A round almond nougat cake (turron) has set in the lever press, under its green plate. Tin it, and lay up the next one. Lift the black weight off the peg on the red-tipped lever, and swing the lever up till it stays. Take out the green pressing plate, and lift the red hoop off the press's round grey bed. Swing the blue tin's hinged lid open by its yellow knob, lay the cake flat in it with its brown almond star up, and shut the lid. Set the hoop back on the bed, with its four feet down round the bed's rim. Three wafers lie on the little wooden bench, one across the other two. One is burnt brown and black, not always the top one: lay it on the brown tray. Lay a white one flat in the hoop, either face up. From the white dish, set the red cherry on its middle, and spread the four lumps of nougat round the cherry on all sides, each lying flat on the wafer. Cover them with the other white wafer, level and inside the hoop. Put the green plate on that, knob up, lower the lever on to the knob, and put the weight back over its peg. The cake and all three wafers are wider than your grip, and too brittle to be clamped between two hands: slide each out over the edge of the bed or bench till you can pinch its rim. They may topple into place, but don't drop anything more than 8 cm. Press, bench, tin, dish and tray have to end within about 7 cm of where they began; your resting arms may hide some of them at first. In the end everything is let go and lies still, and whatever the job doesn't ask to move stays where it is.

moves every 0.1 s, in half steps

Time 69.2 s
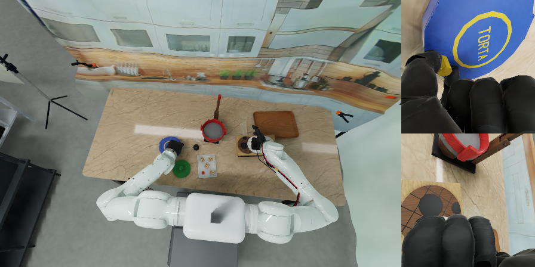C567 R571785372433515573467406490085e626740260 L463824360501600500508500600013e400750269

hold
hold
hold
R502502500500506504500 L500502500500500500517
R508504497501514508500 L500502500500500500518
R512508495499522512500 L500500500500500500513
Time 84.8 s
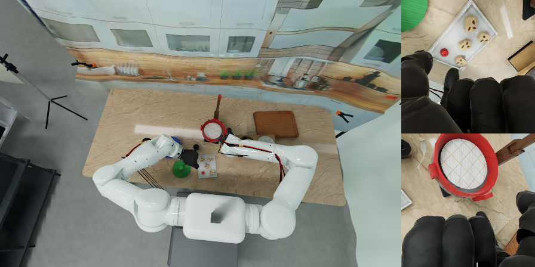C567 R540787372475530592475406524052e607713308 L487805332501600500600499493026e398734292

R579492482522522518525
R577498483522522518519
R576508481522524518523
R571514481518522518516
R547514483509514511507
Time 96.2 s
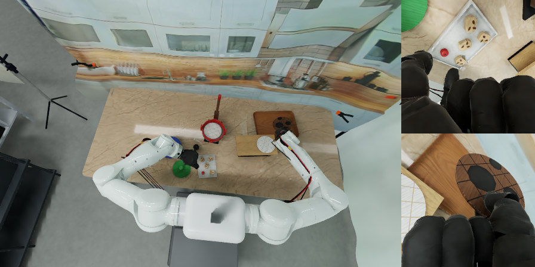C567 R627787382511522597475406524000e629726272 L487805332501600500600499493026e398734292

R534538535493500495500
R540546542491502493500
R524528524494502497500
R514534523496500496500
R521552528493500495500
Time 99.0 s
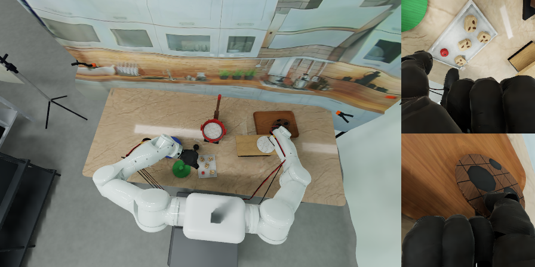C567 R639821398517531593465413535002e606742296 L487805332501600500600499493026e398735292

R498500500500498500518 L527526487
R500500498500500498511 L544540476
R504500498 L552546473
R504502498 L544536476
R503496488 L542532476e522516516
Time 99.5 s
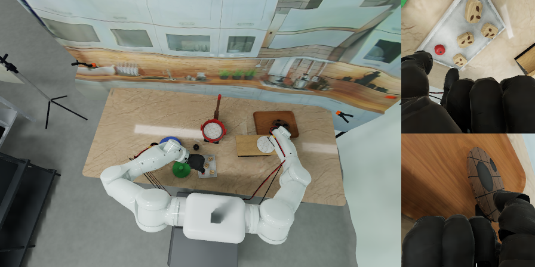C567 R639821398516531593464413535015e607742295 L497814328501600500600499494026e403741294

R500492480 L540534478e522514516
R500490480 L536530480
R499494488 L523516490
R498492484 L513520493
R498488478 L510524495
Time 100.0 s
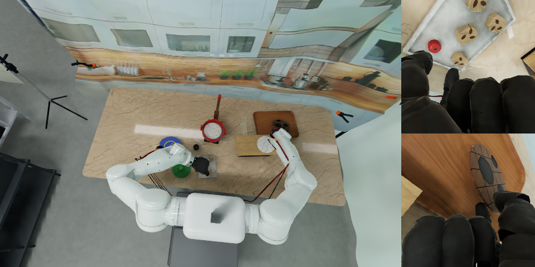C567 R638819393516532593464414535015e612741290 L503820325501600501600499493026e407744296

R500488478 L509524491
R500488484 L505512493
R501488488 L502506496
R501486492
R499486492
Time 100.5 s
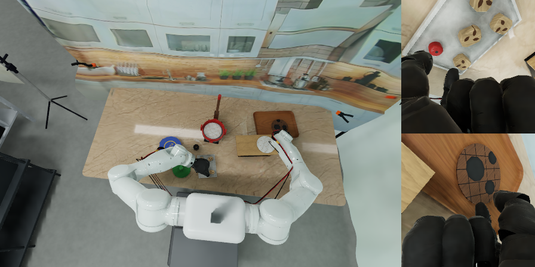C567 R638816390516532593464414535015e616740286 L504822325501600500600499493026e408745297

R499486492
R499490492 Le501492508
R502494496 Le499492508
hold
hold
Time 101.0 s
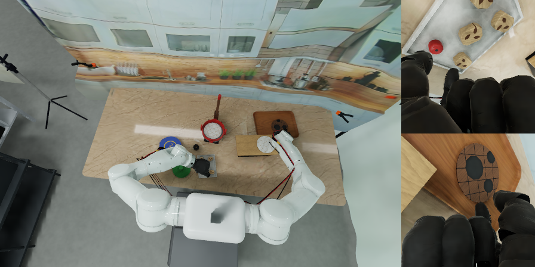C567 R638815389516532593464414535015e618739285 L504822324502600500600498493026e408745297

hold
hold
hold
hold
hold
L500514500
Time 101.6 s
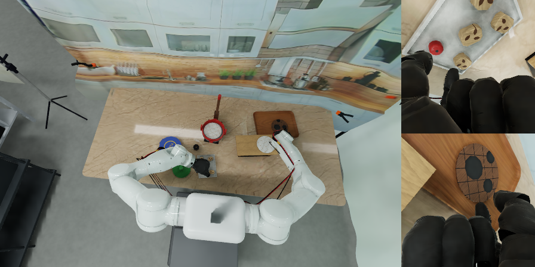C567 R638815389516531594464414535015e618739284 L504823325501600500600499493026e408745298

L500530502
L502538498
L503538494
L503528492
L503518494
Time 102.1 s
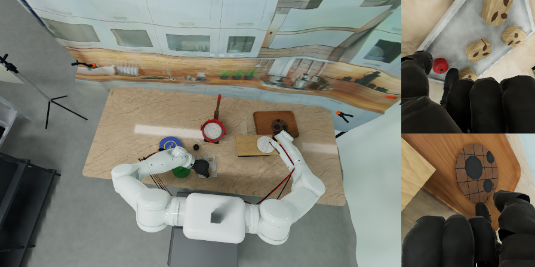C567 R638815389517531594464414535015e618739284 L504830325501600501600499494026e410747298

L504508496500500500480
L501504494500500500480
L501502494500500500495
L502502496
L502502496
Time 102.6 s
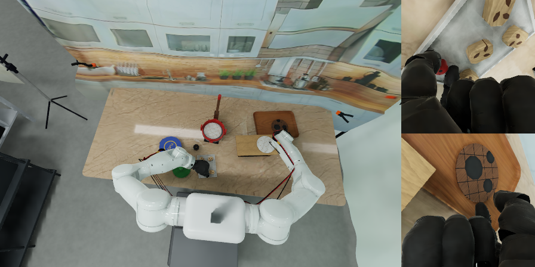C567 R638815389517531594464414535015e618739284 L504831325501600501600499494014e410747298

L502502496
L502500496
hold
L500482498
L500464498
L500452504
L501452508
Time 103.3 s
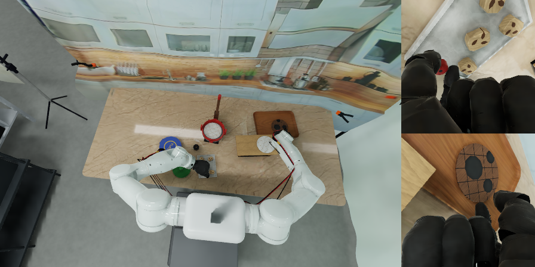C567 R638815389517531594464414535015e618739284 L504825323501600500600499494014e408745297

L501470510
L501488508
L499496506502500498504
L499496506
L498496504
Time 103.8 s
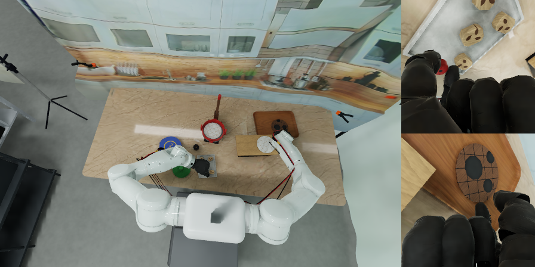C567 R638815389517531594464414535015e618739284 L504823324501600501600499494014e407744297

L500496504
L500496504
L500496504
L500498502
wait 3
R501484490502500504510 L503478508500498500500
R502468478505498508510 L506456516500494500500
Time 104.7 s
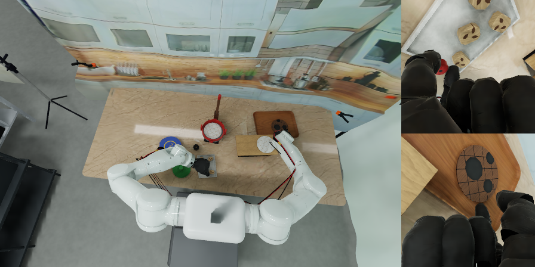C567 R638813387516531594466412534022e619738282 L504819325502600500600498495014e407744297

R509464473507496509515 L509446535502488500500
R512468475509496509512 L511446547500484502500
R514470475509498507506 L511448551500482502500
R502470476507498507513 L513454555502482500500
R492470479507496509512 L516458557502482500500
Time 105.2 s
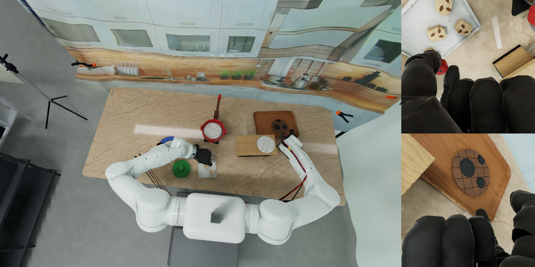C567 R639805381511525596473408527043e627732272 L507807337501600500599499511014e407742299

R486470481509496509505 L516460561502482500500
R493482487504498504500 L512476541502490500500
R485484489505498506512 L512480543502490500500e512490523
R475480488507496507512 L515478555500486500500e517490529
R475476486507496507506 L517474569502482502500
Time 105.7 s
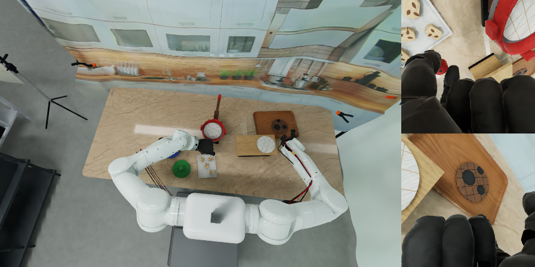C567 R635799378508520598478405522056e630727266 L510800350501600501597499524014e410741304

R483486490505498506500 L512484543500488500500
R481486492505498506511 L514486545500490500500
R473484491507496507511 L516488559500486500500
R469480489507496509506 L519484571502482500500
R481490492505498506500 L512490545500488500500
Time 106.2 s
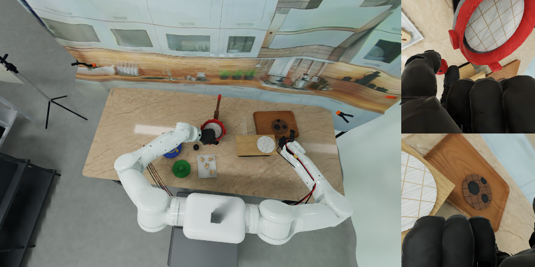C567 R629795375505516599484403516068e632724262 L514796364501600501593499536014e416741309

R479488494505498506511 L514496545500488500500
R471486491507496507511 L518502561500484500500
R467480491509496509506 L521500570500482500500
R479490492505498506500 L514498545500490500500
R479488492505498506510 L514508543500490500500
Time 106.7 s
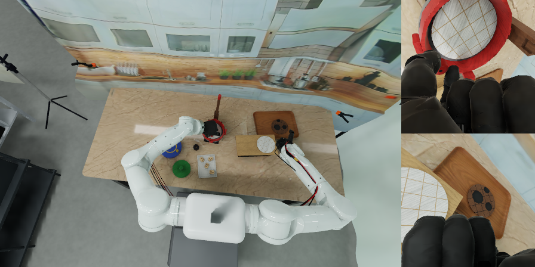C567 R623792373502511599490401511081e633722259 L517796377501600501589499546014e424742314

R471484491507496507510 L516522557500484500500
R469482491507496507505 L518524561500482500500
R479490494505498506500 L516516539500490500500
R479488492505498506500 L510520523500494500500
R477484490505498508500 L508530517500494500500
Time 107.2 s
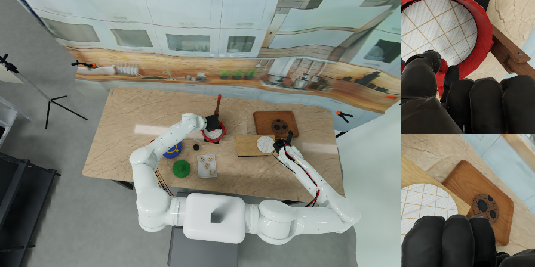C567 R617788371500506600496400506088e634719257 L520801388501600502583498556014e432743317

R477484490505496506500 L505534512
R481488494504498504500 L507532505498496502500
R487492495504498504500 L504522504
R487492495 L502518498
R491492495502500502500 L500518498
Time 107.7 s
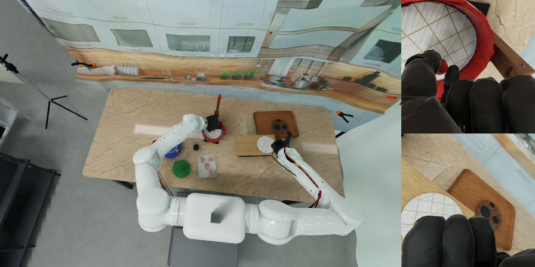C567 R613785370498503600499400503088e634717255 L520806390500600502582499558014e435745317

R489492495 L502520496
R489492495502498504500 L502520496
R487490493 L501520494
R491492495 L502516496
R496496498 L502510496
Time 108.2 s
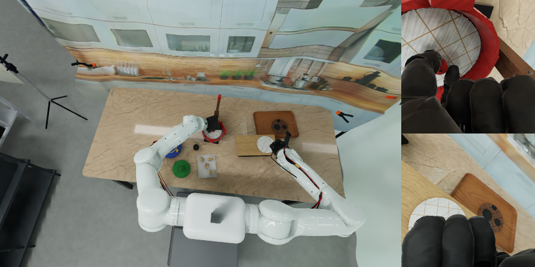C567 R611783368497501600501400501088e635716254 L520809390500600502581499558014e436745317

L502506496
L502506496
L502506496
L502506496
L500504496
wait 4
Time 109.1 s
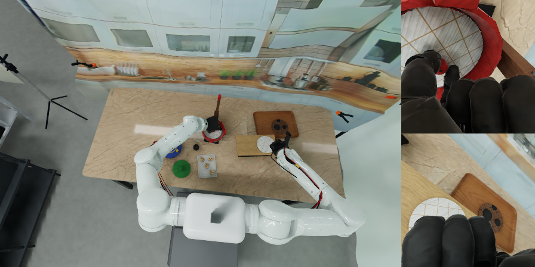C567 R610783368497501600501400502088e635715254 L521809390500600501582499558014e436745317

L498502500500500500516
L498502500500500500516
L500502500500500500508
hold
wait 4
L500474498
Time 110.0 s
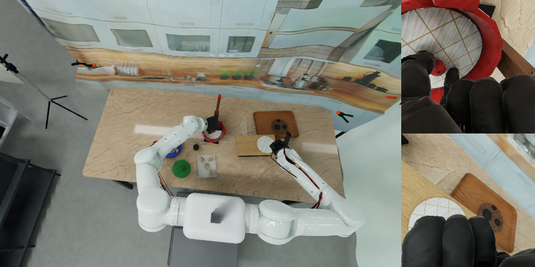C567 R611783368497501600501400501088e635715254 L520809389500600501582499558024e435746317

L500448498
L498430484502484498500
L497430468504470498500
L496452440502466498500
L495468432500464498500
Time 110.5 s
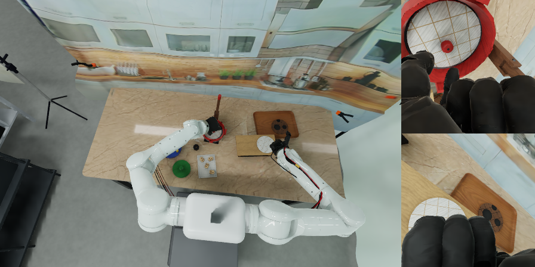C567 R611783368497501600501400501088e635715254 L519797381499600502567500574024e427747311

L497480426500464496505
L497488424500464496505
L497500424500464498500
L497506424500464498500
L501518424498466498500
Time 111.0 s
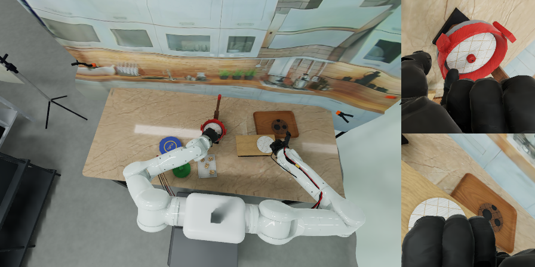C567 R611783368497501600501400501088e635715254 L516797364499600502536498593028e423755302

L501528428498466498500
L504538433498464498505e524542461
L504548437498464498505e532544461
L507558447496464496500
L506558461496468496500
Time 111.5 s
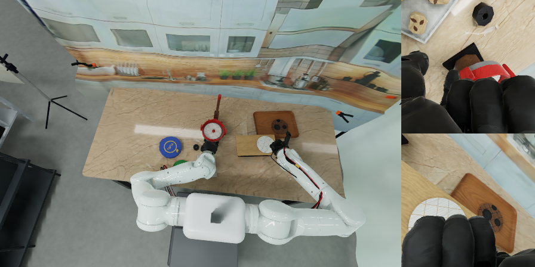C567 R611783368497501600501400501088e635715254 L515808351499600502503498600032e429764293

L506540475498480498500
L505532485498484500500
L503530492498482500500
L505530491498482498500e535528462
L503524494500486498500e532528455
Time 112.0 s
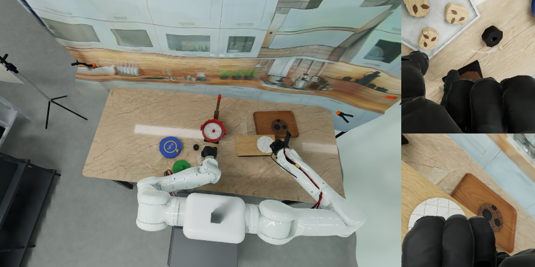C567 R611783368497501600501400501088e635715254 L515815349498600502489498599032e436768288

L503518492498490498500
L502512498498492498500
L502510502500494498500
L500512504500494498500e515514470
L500512502e519516464
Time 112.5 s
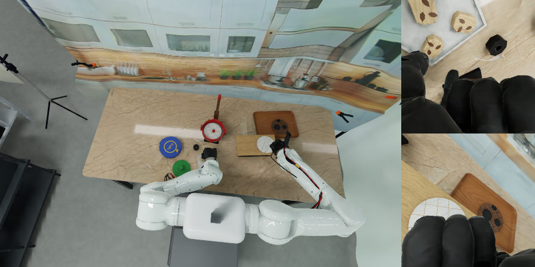C567 R611783368497501600501400501088e635715254 L516820348498600501483499598032e440772282

L500514498500494498500
L500508500
hold
L502496504e505504491
L501494506e505504491
